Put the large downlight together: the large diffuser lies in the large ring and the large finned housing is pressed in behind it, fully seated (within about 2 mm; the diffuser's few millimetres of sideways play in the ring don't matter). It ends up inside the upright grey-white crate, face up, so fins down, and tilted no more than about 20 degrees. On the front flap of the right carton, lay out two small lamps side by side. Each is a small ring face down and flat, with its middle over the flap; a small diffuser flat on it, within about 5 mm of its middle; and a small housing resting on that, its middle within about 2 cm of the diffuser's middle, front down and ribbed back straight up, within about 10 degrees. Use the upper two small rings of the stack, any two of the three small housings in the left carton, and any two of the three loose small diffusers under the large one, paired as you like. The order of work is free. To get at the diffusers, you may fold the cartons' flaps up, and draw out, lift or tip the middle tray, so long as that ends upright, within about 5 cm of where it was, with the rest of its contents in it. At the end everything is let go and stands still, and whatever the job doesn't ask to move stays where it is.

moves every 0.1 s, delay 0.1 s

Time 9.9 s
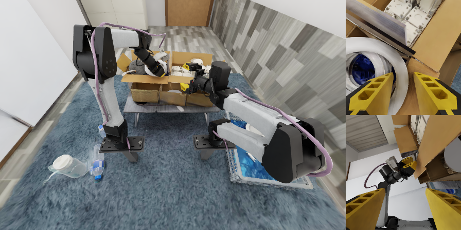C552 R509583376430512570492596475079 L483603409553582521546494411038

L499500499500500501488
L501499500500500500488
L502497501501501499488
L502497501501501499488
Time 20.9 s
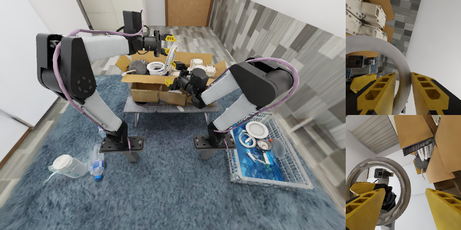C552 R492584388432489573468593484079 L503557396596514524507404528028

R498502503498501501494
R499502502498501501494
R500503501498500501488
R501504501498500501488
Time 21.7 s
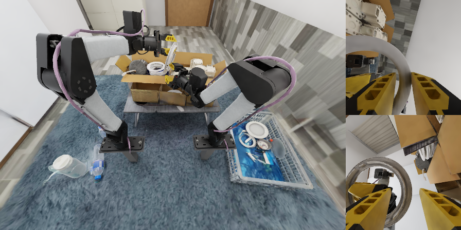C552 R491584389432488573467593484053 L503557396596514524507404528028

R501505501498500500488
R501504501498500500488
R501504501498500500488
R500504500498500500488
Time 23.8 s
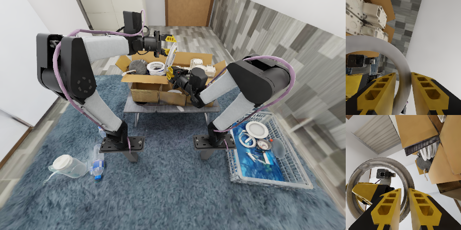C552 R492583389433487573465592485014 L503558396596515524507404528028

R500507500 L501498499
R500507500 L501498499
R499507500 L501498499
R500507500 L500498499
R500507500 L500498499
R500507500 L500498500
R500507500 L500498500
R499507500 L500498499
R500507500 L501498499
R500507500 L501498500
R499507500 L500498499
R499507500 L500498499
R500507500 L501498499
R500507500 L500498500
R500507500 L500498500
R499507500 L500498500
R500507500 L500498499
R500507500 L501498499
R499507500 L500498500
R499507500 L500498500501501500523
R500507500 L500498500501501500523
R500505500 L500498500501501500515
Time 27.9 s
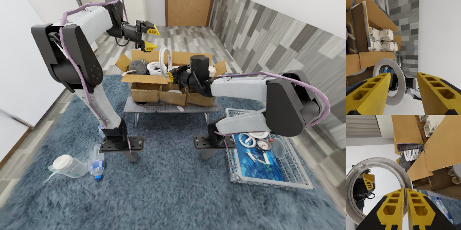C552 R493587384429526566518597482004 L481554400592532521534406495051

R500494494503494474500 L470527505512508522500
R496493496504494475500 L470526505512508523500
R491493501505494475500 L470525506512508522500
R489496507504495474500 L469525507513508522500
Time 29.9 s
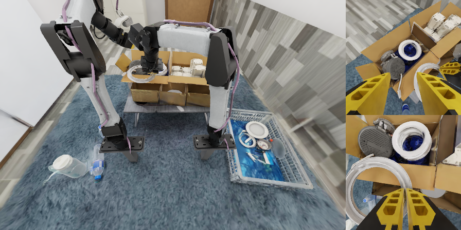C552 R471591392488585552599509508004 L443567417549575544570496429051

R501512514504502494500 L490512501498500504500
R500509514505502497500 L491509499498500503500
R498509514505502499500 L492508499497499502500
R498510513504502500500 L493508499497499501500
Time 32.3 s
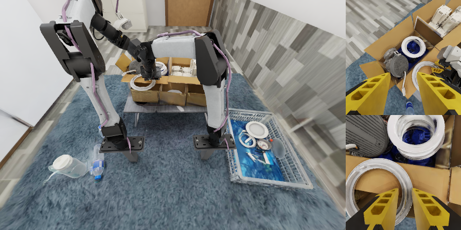C552 R470603395494585553599501511026 L441569417546577544570499429051

R501497507503503500500 L500503500
R501497507503503500500
R501497507502503501500
R501497506502503501500
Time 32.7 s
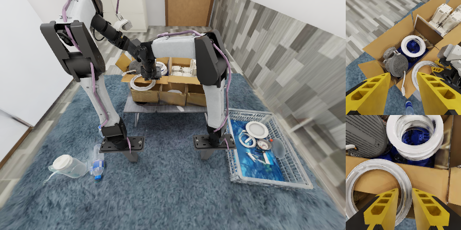C552 R470603396494585553599500511026 L441570417546577544570499429051

R500496506502503501500
R500497506502503501500
R500497506502502501500
R500496506502502501500
R500496506502502501500
R500496506502503501500
R500496506502503501500
R500496506502503501500
R500496506502502501500
R500496506502502501500
R500496506502502501500
R500496506502503501500
R500496506502503501500
R500496505502502501500
R500496505502502501500
R500496505502502501500
R500493505502502501500
R500491505502502501500
R501481504502502501500
R503474502
R510466497
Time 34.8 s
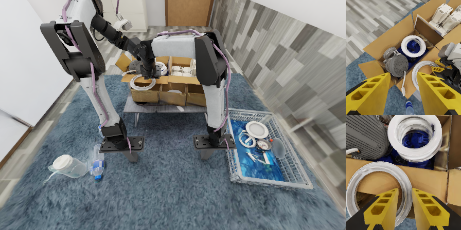C552 R469601396494584554599501510026 L441570417546577544570499429051

R517461492
R528461486
R535457482
R540453481502502501500
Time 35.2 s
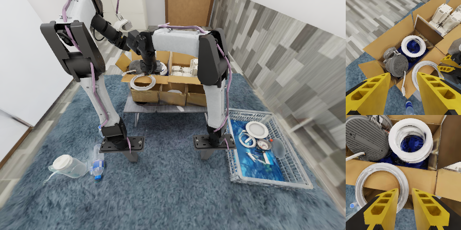C552 R472594394495585553599500510026 L441570417546577544570499429051

R542459479502503503540
R544468478500503504540
R536481481499502503533
R528488484498503510513
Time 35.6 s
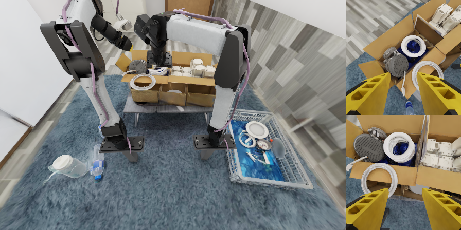C552 R484581389493583556600503507068 L441570417546577544570499429051

R520494485498504517507
R518497485497505523500
R513493487499506529500
R508490489500506532500
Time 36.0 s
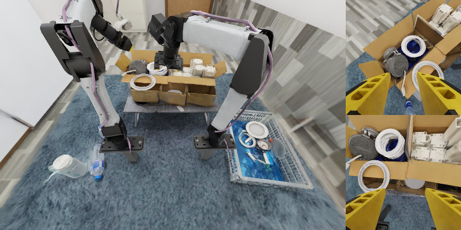C552 R494582385487584553599514502078 L441570417546577544570499429051

R504490490500506534500
R503490491500506534500
R502489491500506534500
R502488491500505534500
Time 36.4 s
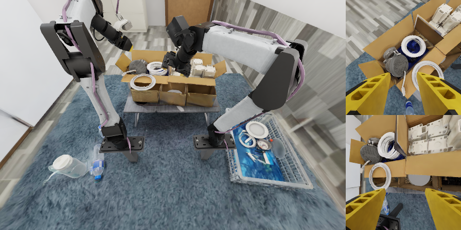C552 R500583381470578554592540493078 L441570417546577544570499429051

R502487491500505534500
R502487491500505534500
R502487490501504534500
R503486490501504534500 L506503499499502501494
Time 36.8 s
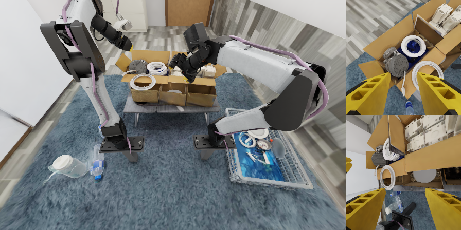C552 R505583378455569557576563484078 L441570417546577544570499429051

R503485490501504534500 L513506499498504501494
R502484491502503532500 L525513497496507502490
R500484491502502530500 L535519496494509503493
R498484493502500526500 L534520496494509504500
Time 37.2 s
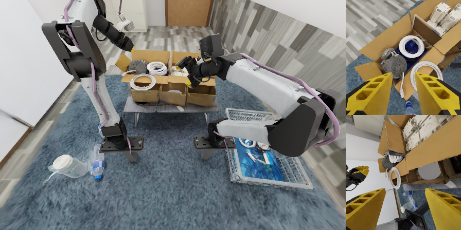C552 R509584376444555561554581477078 L445571416547578541567498426041

R499484493503500524500 L533521497494509504500
R500485493503500524500 L532522497494509505500
R501486491503500523500 L533523497494509505500
R503485491503501524500 L536524498494510505500
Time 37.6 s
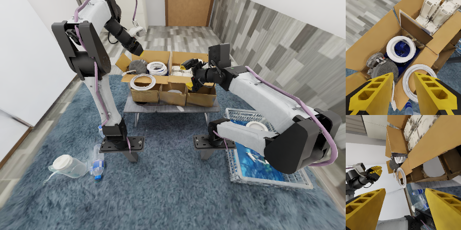C552 R512583374437543564535590474078 L457577415548582531559496419039

R503485491503501524500 L537525498494510505500
R503485491503500522500 L531523499495508504500
R501486492503500523500 L526523504496506504500
R500485493504500524500 L521522507497504503500
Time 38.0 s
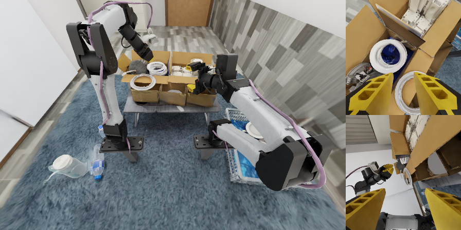C552 R516582372434530569515595473078 L469584413548585520549493413039

R499488495503499520500 L514517508498502502500
R492486501504498515500 L510515509
R486484506505498512500 L507511509
R485487508505498509500 L506510508500500501500
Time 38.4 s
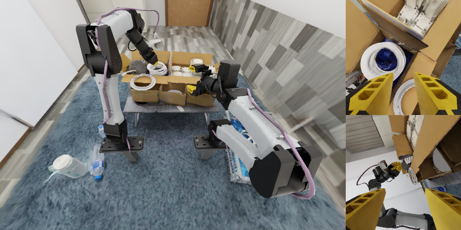C552 R516583372432520571499596472078 L474589415548586517546492412039

R487490508504499507500 L506512507
R491489509505500505500 L506513506
R492488508506500504500 L505511506
R494489505506500503500 L503507504
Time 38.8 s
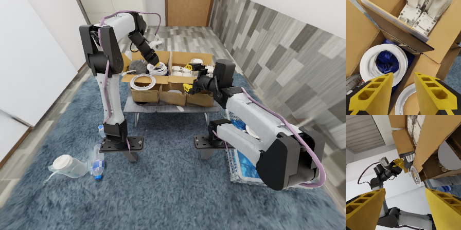C552 R512583375430518569495595470078 L475592417547587517545492411039

R494489504506500503500 L503507504
R493490503506500503500 L503508504
R493491503505499502500 L504509504
R493492503504499502500 L504509504
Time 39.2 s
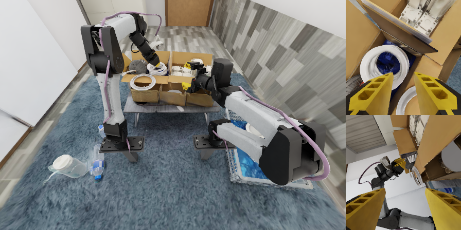C552 R511582376430516570494596472078 L476593418547586517546493411039

R496491502505500502500 L503507502
R496489500505499502500 L502506501
R497488499506499503500 L502505501
R497489499505499503500 L502505500
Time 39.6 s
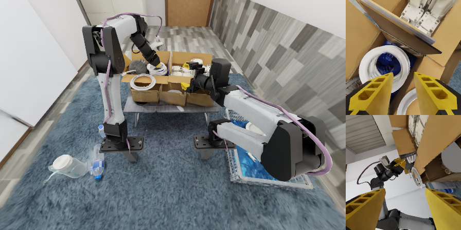C552 R510583377431517570494596471078 L476594419547586517545493411039

R498489498505499502500 L501505500
R498491498504499502500 L502505500
R497491498504499502500 L501505500
R497491498504499502500 L501505499
R497491498504499502500 L501504500
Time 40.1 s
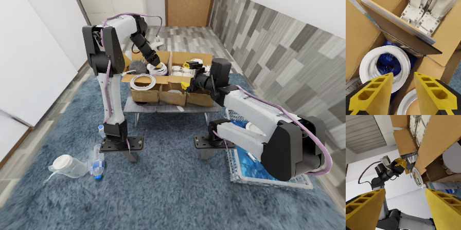C552 R510582378431516570494596472078 L476594419547586517546493411039

R498491498504499502500 L502505499
R498491498504498502500 L501504500
R497491497504498502500 L501504500
R497491497504498502500 L501504500
R497491497504498502500 L501504500
R497491497504498502500 L501504500
R497491497504498502500 L502504499
R497491497504498502500 L501502499
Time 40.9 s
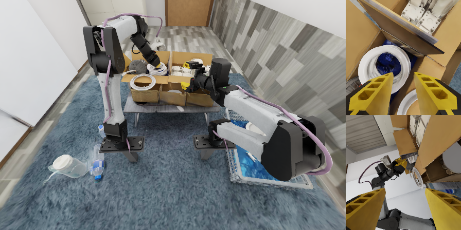C552 R510582378431516570494596472078 L476595419547587517546492411039

R497491497504498502500
R497491497504498502500
R498492498504498502500
R498495498503499502500
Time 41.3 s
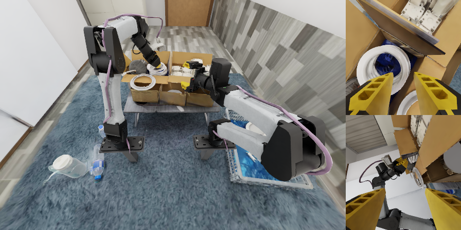C552 R510582378431515571493596473078 L477595419547587516546492411039

R498498498
R498499498
hold
hold
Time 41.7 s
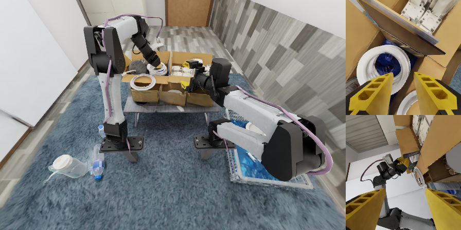C552 R510581378430513571493596474078 L477595419547587516546492412039

hold
L502502500
L504505500
L506510500
L507513501500500499500
L506511502
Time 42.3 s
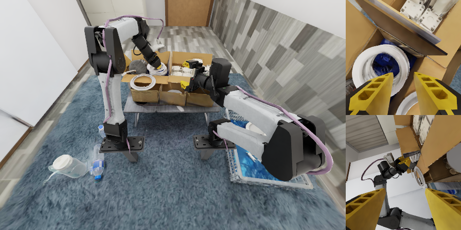C552 R509581378430513570492596475078 L478598418546587515546490412039

L504507504
L503506504
L503505503
L503504503
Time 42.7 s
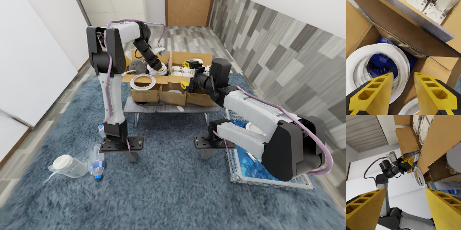C552 R509581378430513570492596475078 L478601418546587514546490412039

L502503503
L502501503
L502501502
L502499502
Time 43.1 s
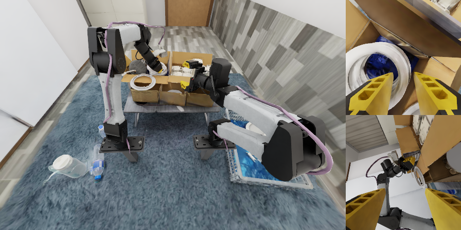C552 R509581378430513570492596475078 L479604419547587514546490412039

L502498501
L501497501
L501496501
L501496501
